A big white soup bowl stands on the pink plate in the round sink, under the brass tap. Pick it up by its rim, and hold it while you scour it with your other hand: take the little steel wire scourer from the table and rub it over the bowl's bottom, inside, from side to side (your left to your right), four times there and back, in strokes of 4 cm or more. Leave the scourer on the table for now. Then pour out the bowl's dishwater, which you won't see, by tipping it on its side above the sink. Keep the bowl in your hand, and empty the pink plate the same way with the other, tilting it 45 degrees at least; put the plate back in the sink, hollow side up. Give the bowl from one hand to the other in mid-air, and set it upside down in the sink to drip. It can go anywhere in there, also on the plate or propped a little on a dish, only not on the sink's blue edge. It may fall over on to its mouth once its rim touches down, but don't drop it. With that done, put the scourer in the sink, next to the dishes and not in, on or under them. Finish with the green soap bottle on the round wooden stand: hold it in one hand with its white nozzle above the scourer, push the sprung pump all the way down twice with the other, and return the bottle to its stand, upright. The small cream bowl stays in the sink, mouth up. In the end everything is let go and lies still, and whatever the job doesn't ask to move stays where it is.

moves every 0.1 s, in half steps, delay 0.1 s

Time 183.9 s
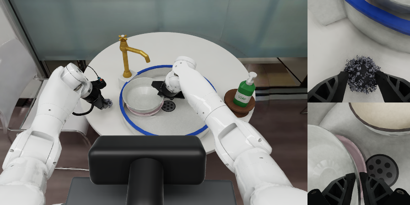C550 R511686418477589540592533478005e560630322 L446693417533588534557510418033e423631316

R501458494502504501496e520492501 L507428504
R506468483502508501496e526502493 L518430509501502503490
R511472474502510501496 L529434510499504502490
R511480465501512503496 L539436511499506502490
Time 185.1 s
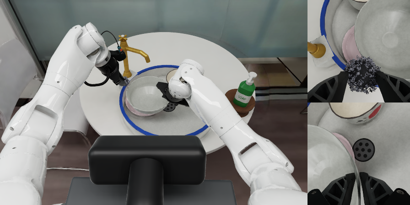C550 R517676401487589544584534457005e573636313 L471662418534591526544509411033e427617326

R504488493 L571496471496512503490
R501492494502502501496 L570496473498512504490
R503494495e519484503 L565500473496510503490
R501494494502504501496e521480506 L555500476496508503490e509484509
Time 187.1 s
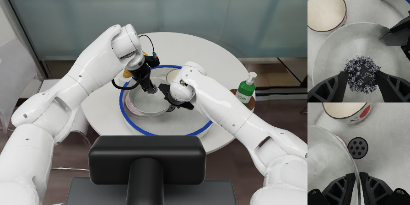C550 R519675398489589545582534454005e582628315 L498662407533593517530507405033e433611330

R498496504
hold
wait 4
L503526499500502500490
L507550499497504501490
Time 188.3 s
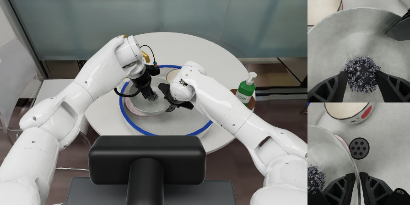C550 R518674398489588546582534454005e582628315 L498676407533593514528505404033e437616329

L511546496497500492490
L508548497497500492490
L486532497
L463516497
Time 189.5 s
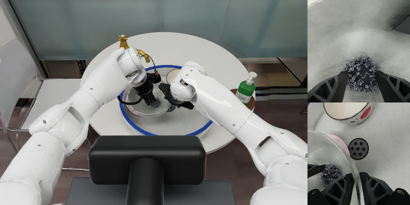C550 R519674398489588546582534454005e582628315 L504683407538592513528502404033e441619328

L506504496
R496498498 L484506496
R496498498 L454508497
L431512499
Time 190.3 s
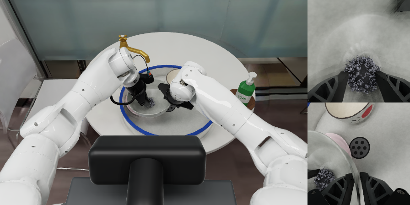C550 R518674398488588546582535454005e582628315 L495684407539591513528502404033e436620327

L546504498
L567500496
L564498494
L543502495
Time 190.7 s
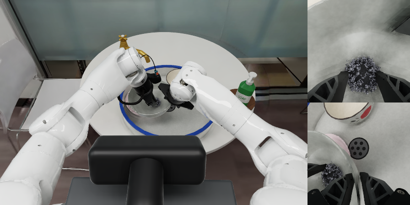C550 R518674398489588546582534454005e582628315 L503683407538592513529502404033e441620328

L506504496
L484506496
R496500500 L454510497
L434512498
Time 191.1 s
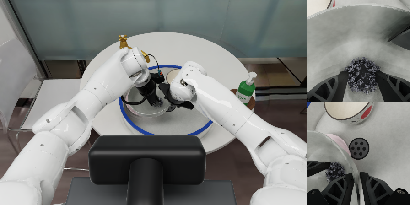C550 R518674398488588546582534454005e582628315 L504683407538591513528502404033e441619328

L437514500
L454512497498498499490
L493508496
L517506497
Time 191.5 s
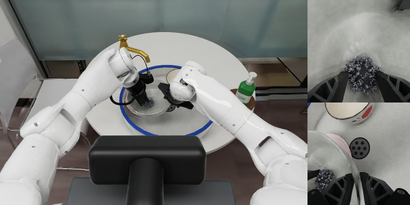C550 R518674398488588546582535454006e582628315 L494684407539591513528501404033e436620327

L547504497
L569500497
L563500496
L546500494
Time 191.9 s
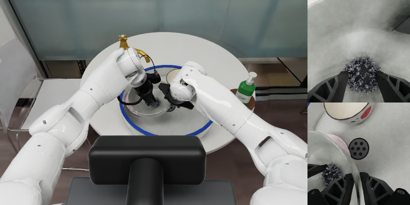C550 R519674398489588546582534454006e582628315 L505683407539591513529502404033e441620328

L506504496
L484506496
R496498498 L454510497
L432512497
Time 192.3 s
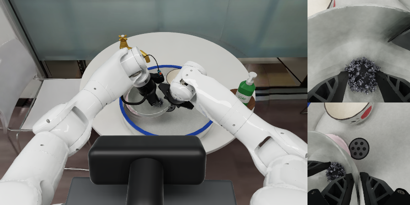C550 R518674398488588546582535454006e582628315 L503683407539591513528502404033e441620328

L438514498
L456512498
L494508495
L517506497
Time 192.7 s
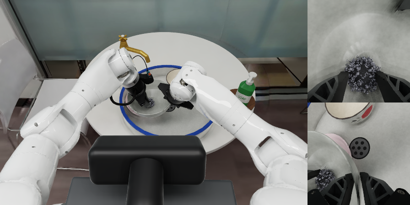C550 R518674398488588546582535454006e582628315 L495684407539591513528501404033e436620327

L547504499
L569498497
L562498493
L544502493
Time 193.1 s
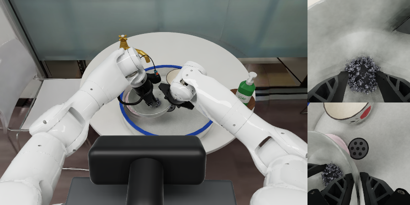C550 R519674398489588545582534454006e582628315 L505683407539591513529502404033e441620328

L506506496
R496500500 L484506496
R496500500 L459508497
L447512498
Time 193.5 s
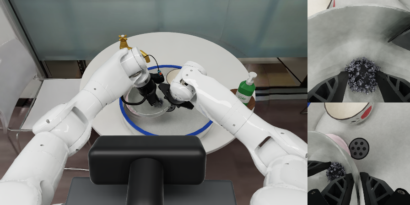C550 R518674398488588546582534454006e582628315 L504683407539591513528502404033e442620328

L449514499
L459512497
L468510497
L479510496
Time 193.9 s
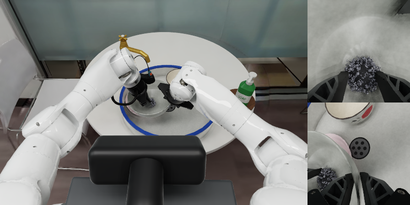C550 R518674398488588546582535454006e582628315 L495684407539591513528502404033e436620327

L497508496
L505506498497500501490
L512506499
L514504498
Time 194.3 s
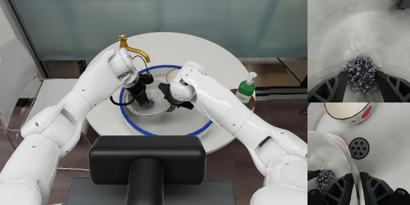C550 R519674398489588546582534454006e582628315 L495684407539591512529500404033e436620327

L515504497
L517502497
L513504497
L508504497
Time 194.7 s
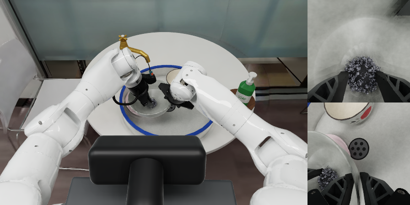C550 R519674398489588546582534454006e582628315 L498684407539591512528500404033e438620328

L503504499
L501504498
L501504498
L501504498
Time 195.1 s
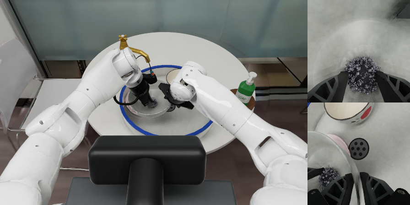C550 R519674398489588546582534454006e582628315 L498685407539591512528501404033e437619328

L501504498
L501504498
L501504498
L501504498
L501504498
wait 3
L496472494
L491442491
L485406495505500498490
R503502499 L481386497505500498490
R503502499 L461414511505496498490
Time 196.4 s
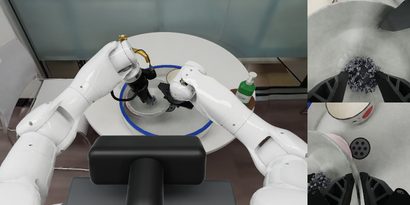C550 R518674398488588546582535455005e582628315 L496671403539591511528500404033e432617328

R503502499 L442446527507490499490
R503502499 L438468525504488500490
R503502499 L439476527504490500490
L435486530505490498490
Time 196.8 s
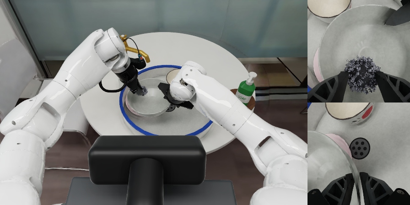C550 R518674398488588546582535454005e582628315 L485664408537591517534504406033e425614327

L430492532504488497490e468484493
L428500531504486497490e468486493
L426502532504486500490
L430506527504488500490
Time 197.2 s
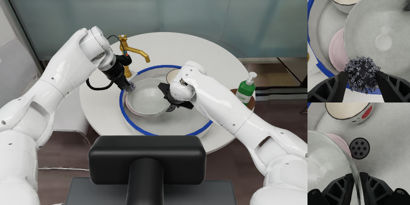C550 R518674398488588546582535454005e582628315 L471666414536591522542505409033e420613325

L435518521505488498490
L438530516505486498490
L440538512504486497490
L449544508504488497490
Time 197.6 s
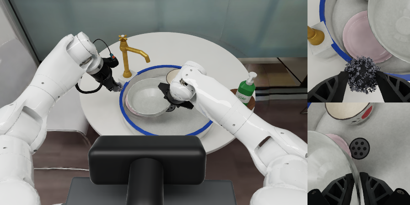C550 R518674398488588546582535454005e582628315 L459672417534590528549508413033e416616322

L453550503503488499490
L458554499503488499490
L460554500504488497490
L462556499504490497490
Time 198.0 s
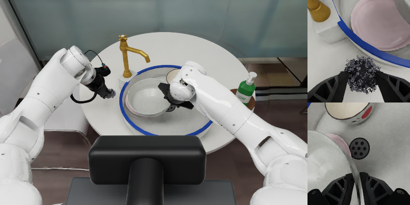C550 R518674398488588546582534454005e582628315 L450684418532589533556510418033e414621318

L470548498501492498490
L480542499501494498490
L491534504
L499530502
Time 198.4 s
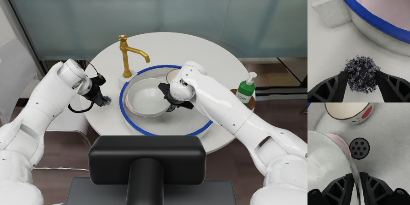C550 R518674398488588546582534454005e582628315 L445695417531589535559511420033e414625316

L501514503
L502510505
L501510507
L502510505
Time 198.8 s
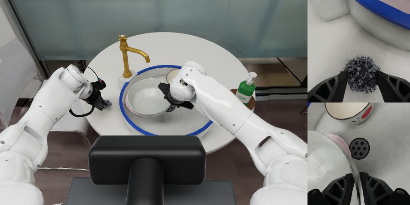C550 R518674398488588546582534454005e582628315 L445699417531589535559511420033e416626316

L503506504
L503506504
L502506505
L502506505
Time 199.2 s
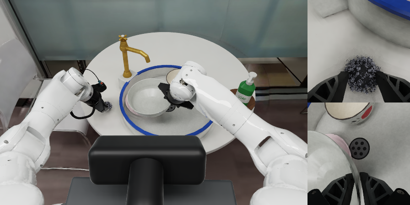C550 R518674398488588546582534454005e582628315 L445702417531589535559511420033e417627316

L502502505
L502496505501498498534
L502494505501498498534
L501494503501498498528
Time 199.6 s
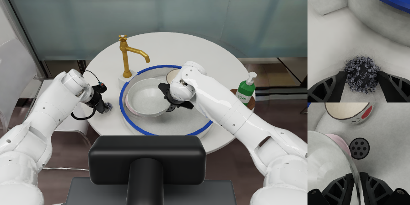C550 R518674398488588546582534454005e582628315 L445703417531588535560511420048e418627317

L500492504503500499508
L501492503
L500494504
L498494504
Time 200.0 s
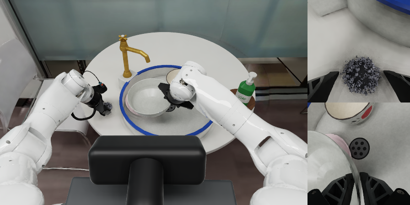C550 R518674398488588546582534454005e582628315 L445703417531588535559511420065e418627316

L498494504
L498494504
L498494504
L498494504
L498494504
L500494504
L501494503
L501496503
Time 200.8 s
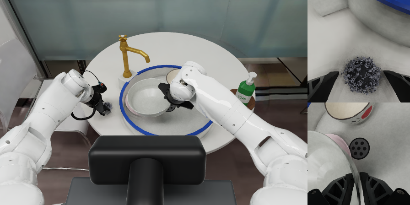C550 R518674398488588546582534454005e582628315 L445703417531588536560511421065e417627316

hold
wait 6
R514496498508498493496 L494476490
R527490496516498486496 L483452480
R536488491522496482496 L480436477
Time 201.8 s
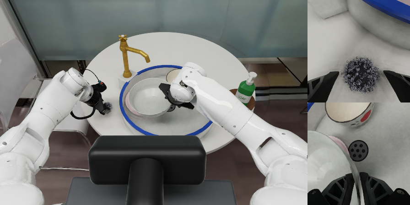C550 R521673398493586551584533456005e584627314 L444698416532588536560511421065e414626315

R539486490526494480496 L485434477501502503500
R527492491516496486496e531484487 L492456485
R525492490516494486496e531482487 L514466494503508504500
R536480496526494480496 L540462496504514504500
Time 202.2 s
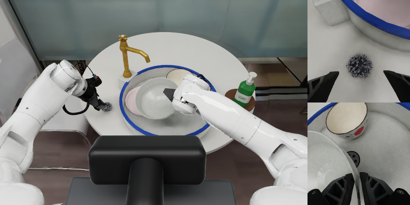C550 R528671396501578563589528464005e591626310 L444688412531588535558512419065e408624312

R545480491530494477496 L557454502506518505500
R542486488528494476496 L557458502505518507500
R539486489528494476496 L558464500505518507500
R536486491527494478496 L559470499506516505500
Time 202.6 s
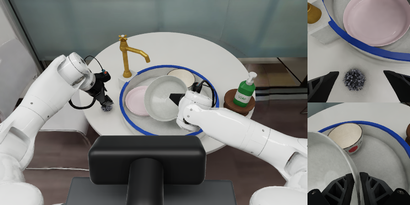C550 R537666396511561579594519472005e597624305 L455679413532588535546518413065e409622314

R531484491527494478496 L555480494506514505500
R528484494528494476496 L552488490504514504500
R519482494528494476496 L547500486504512504500
R515482497527494478496 L545508482504510504500e513518497
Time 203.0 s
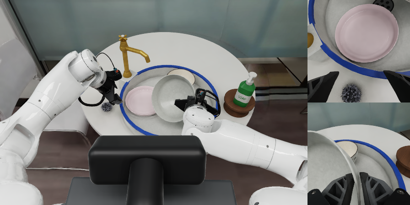C550 R543662395516540590598507479005e600624301 L466676411533587536538522410065e411622316

R513480497527494478496 L540518478503508504495e514524494
R512480499526494475496 L541522476501508503495
R512482499526496475496 L539522477501508503490
R513480502527496478496e497520483 L540522478501508503493
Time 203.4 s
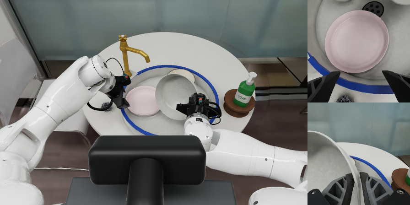C550 R545657395517518597598494484005e601625298 L474679407533587535532525408058e413626315

R511480501527496478496e499522479 L539524477503506504490
R512484499527496478496 L541524476504506502492
R511482501528496476496 L540524473502508501489
R511482501527496478496 L537524476501508503492
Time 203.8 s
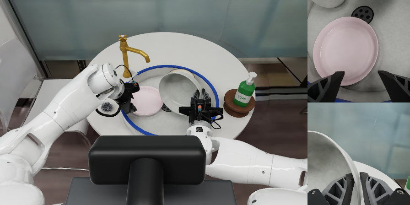C550 R547652395514494599597480485005e601627296 L482684403534587535527527408045e415628314

R507490499515498488496 L523514485
R504492500513498488496e497514487 L520512488501504503493
R506486501516498486496e497516485 L519512489501504503493
R509492500514500489496 L521514486
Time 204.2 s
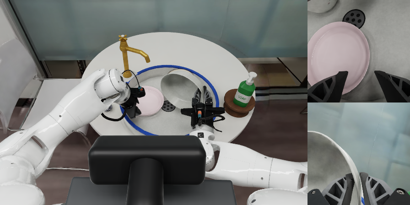C550 R548649395511480597595472484005e601628295 L486686401534587535524528407036e417630314

R504492500511498492496 L517512488502502501500
R504490502511498492496 L513510491502504501495
R504492502511500492496 L512510490501504503495
R505490503508500493496e496512489 L513508493e512512495
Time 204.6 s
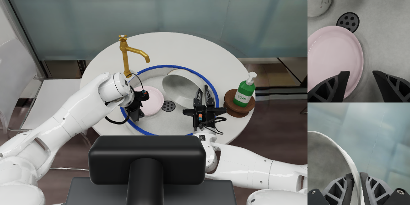C550 R548648396508473596593468483005e601630294 L489688399534587535522529407032e418631314

R502488501510498494496e498514486 L513508493e512514495
R505494498507500495496 L513508491
R504498500 L505504494
R500496500
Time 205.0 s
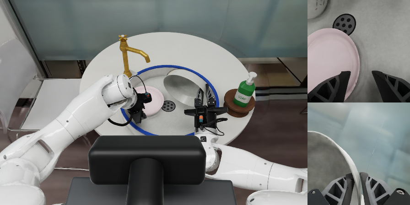C550 R549647396506469595592465482005e601631292 L491689398534588535521529407031e420633313

R500496500
R502496501
R502496501
R502496501
R502496501
R502496501
R500496500
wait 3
L506522510
L512544520
L518556518
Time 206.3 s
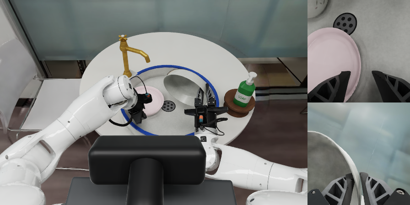C550 R549647396506468595592465482005e601631292 L492693400533587535521530407031e422634313

L518556518
L512534511500502500469
L506512501500502500469
L504500500500502500483
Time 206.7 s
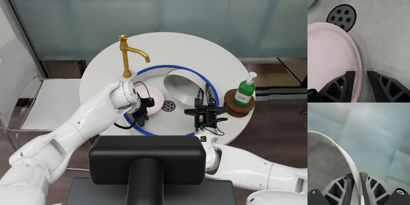C550 R549647396506468595592465482005e601631292 L494700403533587535521530407003e426635314

hold
L504500497
L504500497
L509474505505502489497
L514450512512502481497
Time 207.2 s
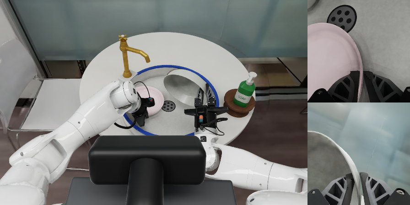C550 R549647396506468595592465482005e601631292 L495698403536586536521530407003e425636313

L512442520517500475497
L516446522521502472497
L517462520522502471497
L517474520520500470497
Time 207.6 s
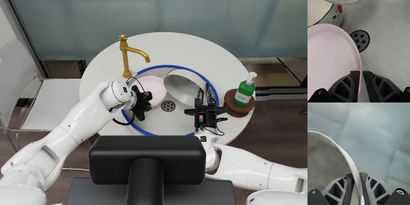C550 R549647396506468595592465482005e601631292 L498687408552571548526540412003e422639309

L516482517518500469497
L515480519520500470497
L517480520520500470497
L520478519520502470497e523524480
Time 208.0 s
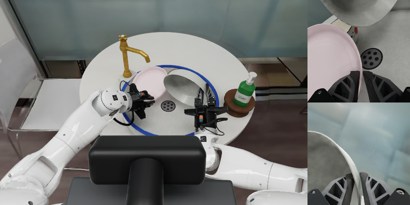C550 R549647396506468595592465482005e601631292 L501682412564553556534546418003e422643304

L517480520519502471497e529522488
L519480521518500469497
L518478522518500469497
L518478522520500470497
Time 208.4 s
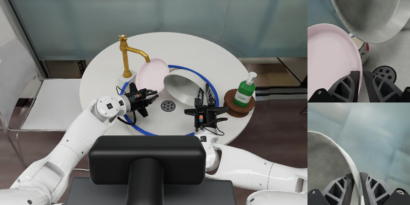C550 R549647396506468595592465482005e601631292 L505677417575525562544550426003e428647302

L517480520517500475497
L516482517514500478497
L510486512507500486497
L504496506
